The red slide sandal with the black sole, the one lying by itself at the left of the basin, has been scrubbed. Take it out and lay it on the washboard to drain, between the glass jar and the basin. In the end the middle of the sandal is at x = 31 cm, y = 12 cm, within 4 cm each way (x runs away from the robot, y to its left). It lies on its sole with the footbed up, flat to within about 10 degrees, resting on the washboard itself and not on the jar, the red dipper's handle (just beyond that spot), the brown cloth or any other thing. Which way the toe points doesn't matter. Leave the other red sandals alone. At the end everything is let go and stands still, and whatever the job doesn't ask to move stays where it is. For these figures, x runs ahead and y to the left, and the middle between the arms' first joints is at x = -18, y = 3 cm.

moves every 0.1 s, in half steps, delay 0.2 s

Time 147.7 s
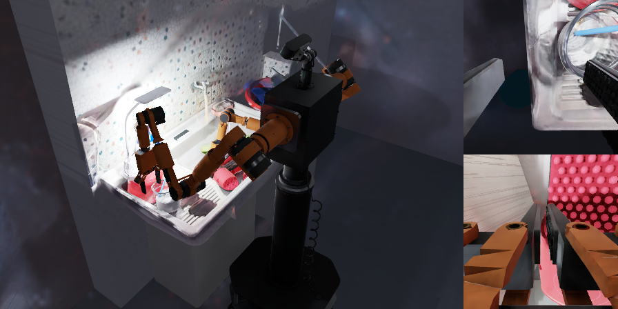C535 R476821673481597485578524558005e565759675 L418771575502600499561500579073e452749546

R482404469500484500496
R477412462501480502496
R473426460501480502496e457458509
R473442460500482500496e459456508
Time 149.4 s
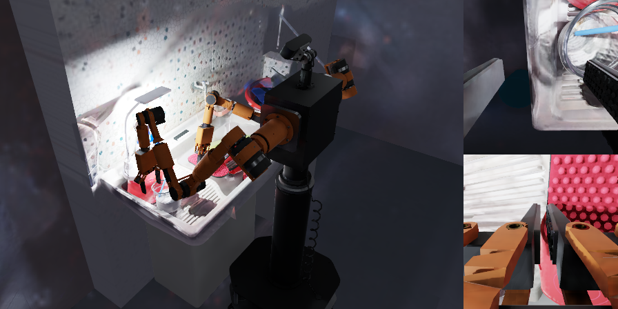C535 R457799651480595475565532569005e548743669 L418771575502600499561500579073e452749546

R473514433494496502496e485478464
R491504472e496494485
R498500494
hold
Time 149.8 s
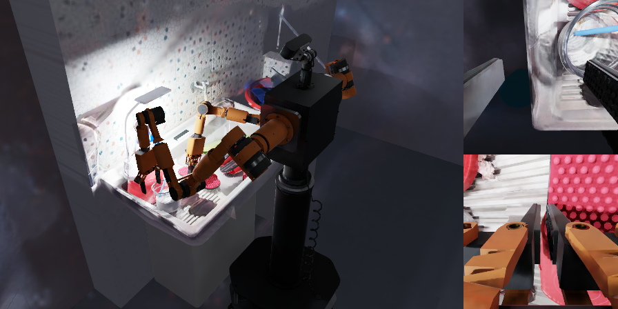C535 R451801636480593469562536569005e544737660 L418771575502600499561500579073e452749546

hold
hold
hold
R500502500
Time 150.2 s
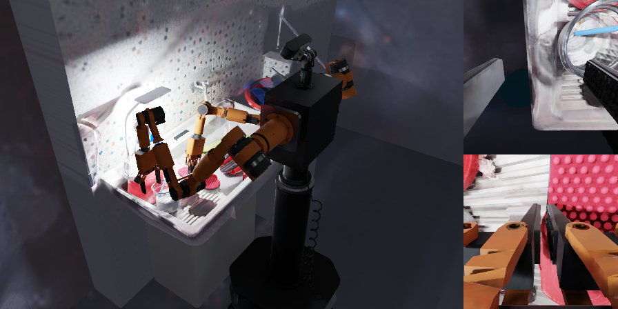C535 R451802637479593470563536569005e544737660 L418771575502600499561500579073e452749546

R498504501
hold
R500504500
R500506500498500501496e501504514
R500504500e500504517
R500504503
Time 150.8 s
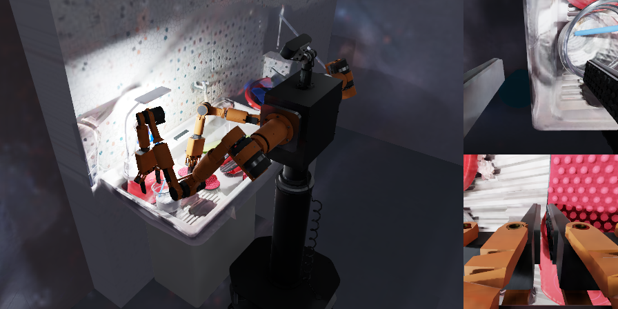C535 R451802636479593469563537568005e544737660 L418771575502600499561500579073e452749546

R498504501
R500506500
R500506500
R500504500
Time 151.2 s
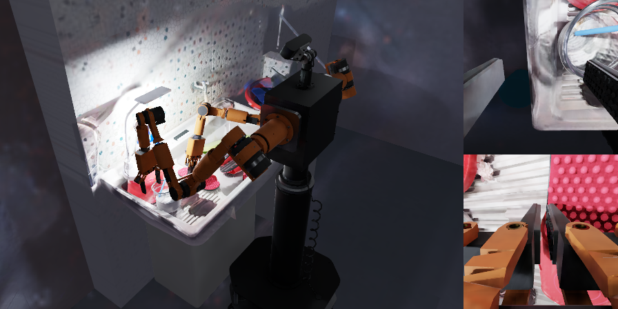C535 R450803637479593469563537568005e544738662 L418771575502600499561500579073e452749546

R500504500
R500500500
R500500500
hold
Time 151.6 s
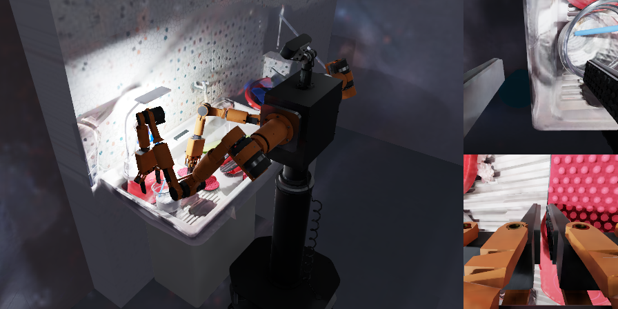C535 R450803637478593469563537568005e544738662 L418771575502600499561500579073e452749546

hold
R500500500500500500529
R500500500500500500529
R500500500500500500524
R500500500500500500506
hold
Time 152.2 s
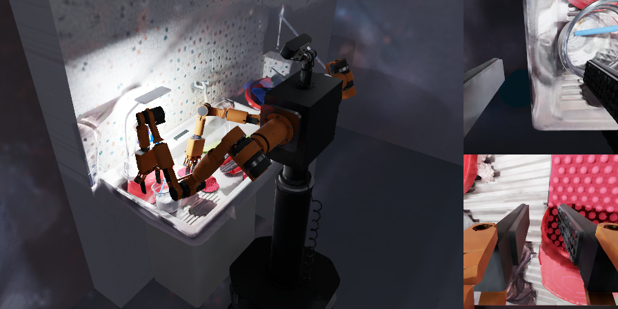C535 R450803637478593469563537568033e544738662 L418771575502600499561500579073e452749546

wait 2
R503478510
R505454521
R514426532500500500522
R525406541500500500522
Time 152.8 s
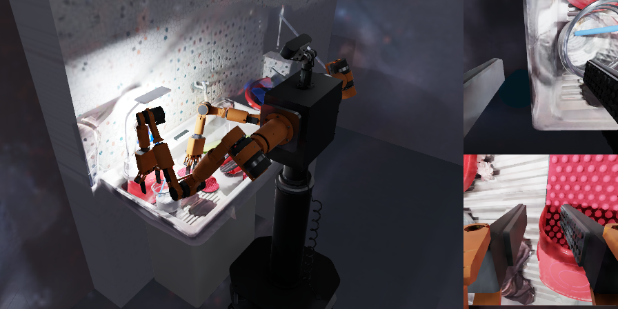C535 R451799639479593469563537569033e544738664 L418771575502600499561500579073e452749546

R527426537500500500533
R524450529500500500521e503502535
R525456527500500500513e503502538
R524456529
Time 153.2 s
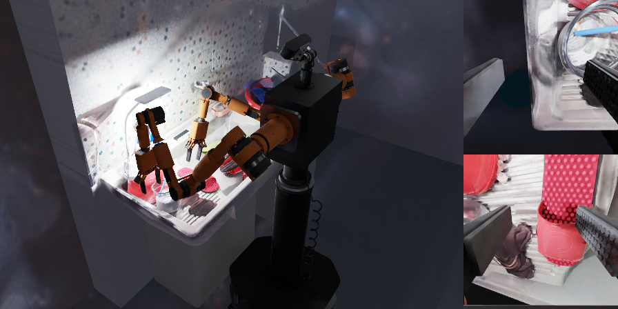C535 R456783646479593469563538568070e544737668 L418771575502600499561500579073e452749546

R512476516
R502494503
hold
hold
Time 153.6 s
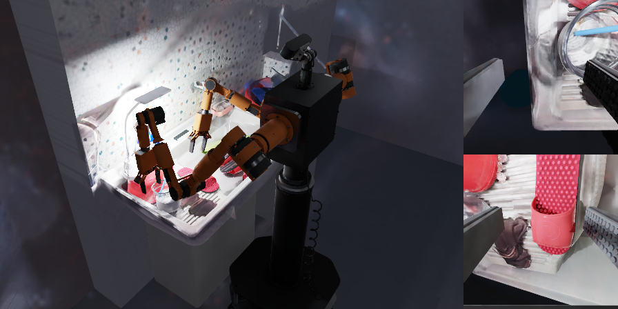C535 R459777650478593470562537569072e544737673 L418771575502600499561500579073e452749546

hold
hold
hold
hold
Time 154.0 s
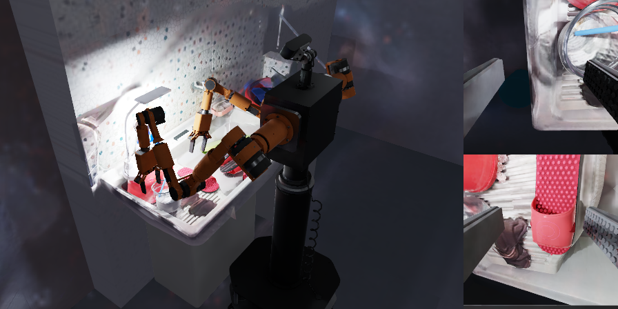C535 R459777650478593470562537569072e544737673 L418771575502600499561500579073e452749546

hold
hold
hold
hold
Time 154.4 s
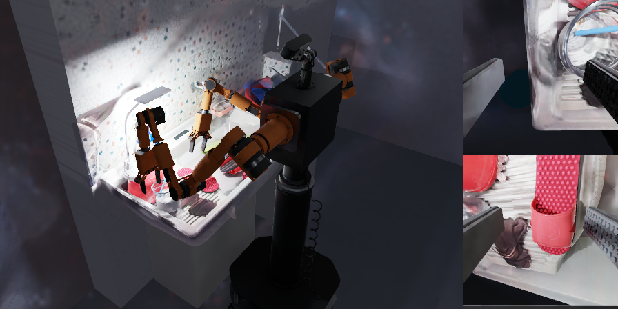C535 R459777650478593470563537569072e544737673 L418771575502600499561500579073e452749546

hold
hold
hold
hold
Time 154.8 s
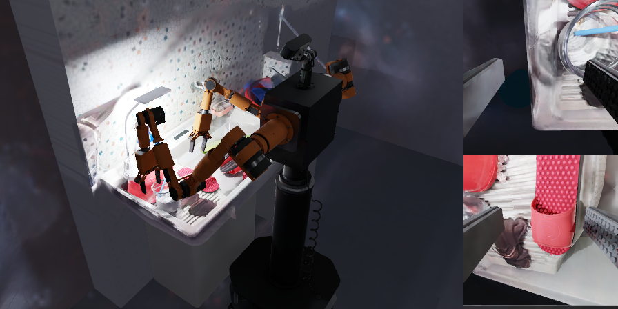C535 R459777650478593470563537569072e544737673 L418771575502600499561500579073e452749546

done
